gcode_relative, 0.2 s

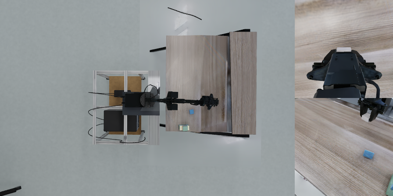R 388 -9 71, 0 0 -100, -18 -98 0, 29. Camera 55 17 1978, -3 0 -100, 100 1 -3

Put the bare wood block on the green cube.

G91 G1 X-20.2 Y-21.5 Z25.2 A-0.1 B-0.3 C1.7 S12.6
